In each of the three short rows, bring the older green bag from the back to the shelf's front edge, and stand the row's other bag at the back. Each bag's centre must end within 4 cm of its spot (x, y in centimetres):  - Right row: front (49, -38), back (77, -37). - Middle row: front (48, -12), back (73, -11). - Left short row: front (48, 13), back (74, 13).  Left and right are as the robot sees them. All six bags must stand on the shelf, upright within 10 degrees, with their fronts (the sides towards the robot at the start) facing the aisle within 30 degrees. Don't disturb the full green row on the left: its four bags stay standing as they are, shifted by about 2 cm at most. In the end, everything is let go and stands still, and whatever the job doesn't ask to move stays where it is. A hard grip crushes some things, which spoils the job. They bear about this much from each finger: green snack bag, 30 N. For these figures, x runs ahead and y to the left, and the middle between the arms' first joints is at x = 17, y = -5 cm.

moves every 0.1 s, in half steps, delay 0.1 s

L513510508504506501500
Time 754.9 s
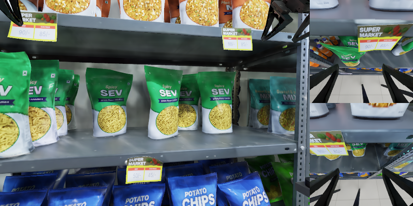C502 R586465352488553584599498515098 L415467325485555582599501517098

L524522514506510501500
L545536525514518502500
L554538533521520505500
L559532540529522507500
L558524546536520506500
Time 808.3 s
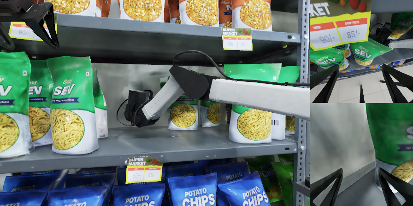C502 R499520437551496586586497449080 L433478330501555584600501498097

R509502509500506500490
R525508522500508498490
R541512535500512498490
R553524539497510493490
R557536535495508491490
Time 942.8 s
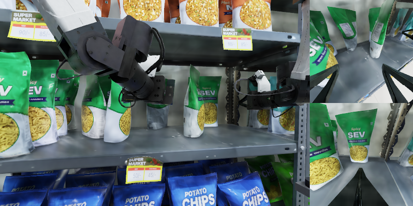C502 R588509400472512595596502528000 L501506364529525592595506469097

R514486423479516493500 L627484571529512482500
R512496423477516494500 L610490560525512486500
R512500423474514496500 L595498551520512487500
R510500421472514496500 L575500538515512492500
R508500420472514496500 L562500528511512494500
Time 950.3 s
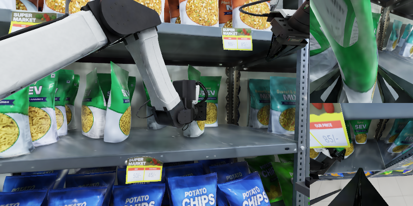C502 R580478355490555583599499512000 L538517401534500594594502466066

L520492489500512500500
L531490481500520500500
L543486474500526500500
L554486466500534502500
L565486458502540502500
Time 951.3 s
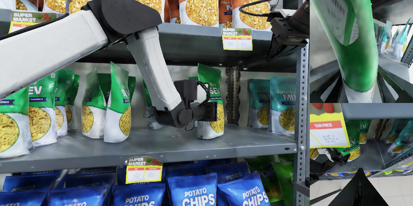C502 R580478355490555583599499512000 L554517391566499576576500434066

L582490444502548500500
L577492445502546502500
L575494445502546502500
L567496448502542502500
L560498451501538504500
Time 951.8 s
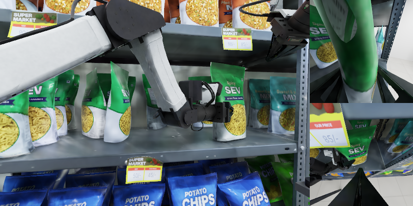C502 R580478355490555583599499512000 L566517383584498555555500416066

L549500459499530504500
L540502466499524506500
L530502474499514504500
L521502481501508506500
L516502486501504506500
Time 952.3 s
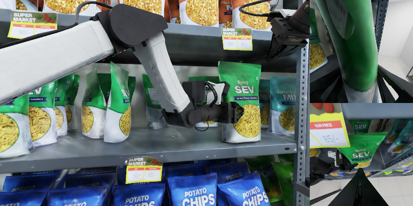C502 R580478355490555583599499512000 L571517379590498544544499410066

L514502488501504506500
L514502490501504504500
L514502490501504504500
L511502492
L509504493
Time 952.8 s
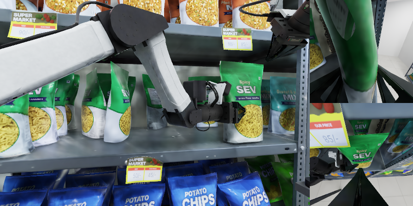C502 R580478355490555583599499512000 L572517378591499542542499409066

L504504499
hold
L497504504
L497504504
L497502504
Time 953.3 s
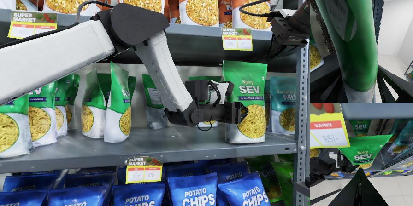C502 R580478355490555583599499512000 L573517377591499541541500409066

L497502504
L497504504
L497504504
L497502504
L497502504
L497502504500498502532
L497502504500498502532
L497502504500498500519
L497498504
L497496504
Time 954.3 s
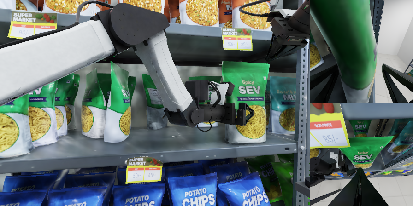C502 R580478355490555583599499512000 L573518377591501541541500409097

L497496504
L480494497
L465494490
L441492479
L427470474505498493500
L405428485513490484500
L390386503520484475500
L376370531525472471500
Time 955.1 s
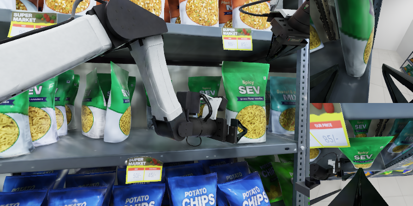C502 R580478355490555583599499512000 L559530370590511543543497410097

L368374554525462470500
L373388575525452471500
L377402586522446475500
L384406591522442477500
L386408591522442479500
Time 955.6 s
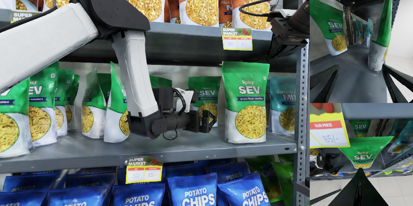C502 R580478355490555583599499512000 L539523382578500563563500422097

L388410594523440481500
L386416595523440483500
L386418595525438484500
L385420597525438486500
L386428595524438488500
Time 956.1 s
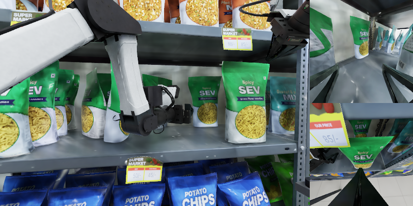C502 R580478355490555583599499512000 L522515399553489584585501447097

L382448593522438491500
L379462588519440493500
L380468582517442497500
L390464572512448498500
L399460565512454498500
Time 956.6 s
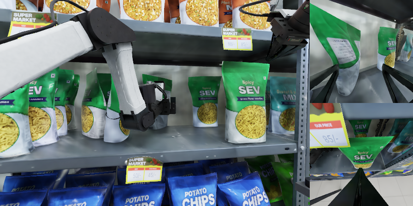C502 R580478355490555583599499512000 L506509415527479594596502473097

L421466550508464499500
L437480541504470501500
L456496525498480502500
L469506515495486503500
L476510510495488503500
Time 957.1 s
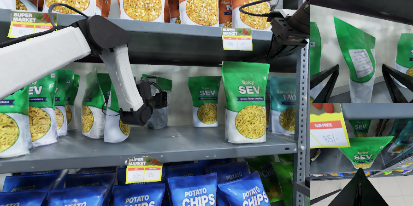C502 R580478355490555583599499512000 L496502423511472595599500489097

L476508510495490503500
L476508508495490503500
L478506509495492503500
L481504507498492502500
L485502506498494502500
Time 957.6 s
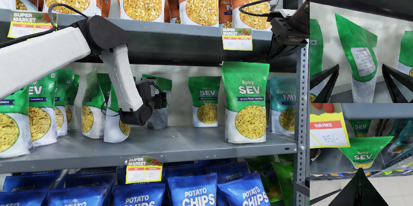C502 R580478355490555583599499512000 L494503424508474596600502492097

L493500503
L498498500
L502496498
L502494498
L502496498
L502494498
L502494498
L502494498
L502496498
L502494498
L502496498
L504492513
L508490530
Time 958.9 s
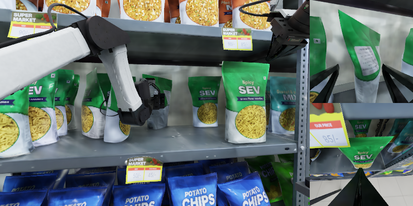C502 R580478355490555583599499512000 L493504425507475597600502494097

L514486543498500500500
L519496548496502501500
L521522546489506502500
L528540543485510504500
L527544535485516506500
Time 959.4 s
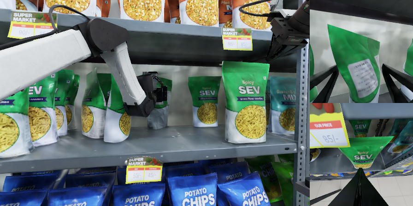C502 R580478355490555583599499512000 L496496432506472596600501494097

L530540525487522504500
L529534519489526502500
L530530515492526501500
L539530512494526501500
L549530510494526501500
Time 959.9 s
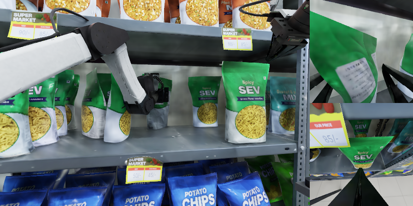C502 R580478355490555583599499512000 L499497435514476596599502486097

L559530499494524501500
L567530488492520501500
L567530476494516501500
L576530465494516501500
L577528460494514499500
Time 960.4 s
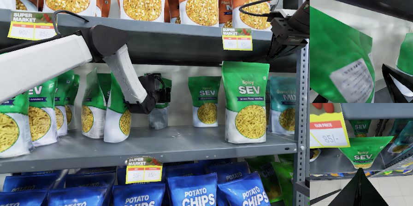C502 R580478355490555583599499512000 L504498435519477595598502481097

L567528458494512501500
L550528463494508501500
L538526467494504501500
L531518468
L534512467
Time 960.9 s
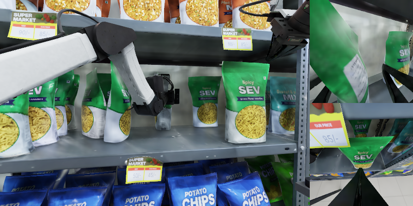C502 R580478355490555583599499512000 L513500430523479595597502477097

L531508470
L526502476500506498500
L519498481500506498500
L515498482502506498500
L515498484
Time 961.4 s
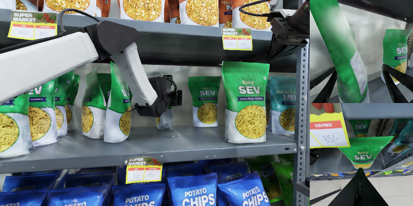C502 R580478355490555583599499512000 L515502428523480595597502477097

L515496484502506498500
L514494486
L514492488
L514490490
L509488495
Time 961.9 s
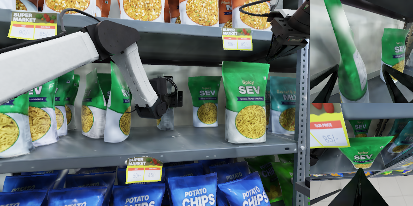C502 R580478355490555583599499512000 L516503426523480595597502477097

L504488499
L500488502
L498488502
L498488502
L498488502
L498488502
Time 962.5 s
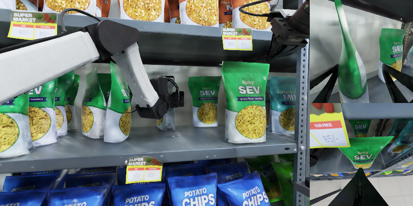C502 R580478355490555583599499512000 L517503426525480595597502475097

L496490501
L496490501
L496492501
L496498501
L496502501
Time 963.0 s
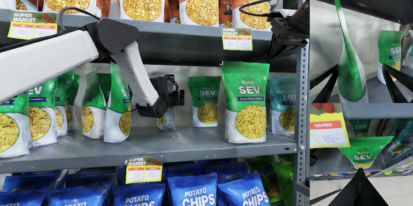C502 R580478355490555583599499512000 L518501425526479594596502474097

L496504501
L498504502
L498504502
L498504502
L496504501
L496504501
L498504502
L498504502
L496512501498492500500
L492518501496488501500
L490528500494482501500
L488538498491476503500
L490550496489474504500
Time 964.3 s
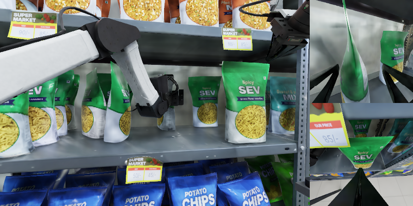C502 R580478355490555583599499512000 L516501426520480596598501480097

L490562498487472504500
L487576504485470506500
L486588510483468507500
L489606519478468511500
L491620521474468512500
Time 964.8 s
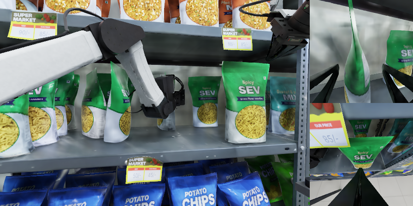C502 R580478355490555583599499512000 L514503425504482598600497495097

L492626527472472512500
L491626529470474511500
L493622533470482511500
L493618533470486509500
L493612531472492510500
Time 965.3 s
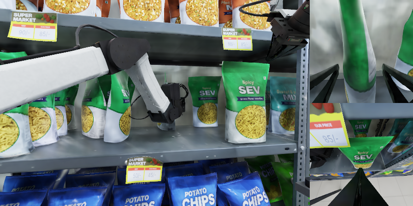C502 R580478355490555583599499512000 L513513430493490599600497507097

L494610527474496510500
L493598519476496510500
L490590515480496511500
L486582512482496509500
L486576510484496510500
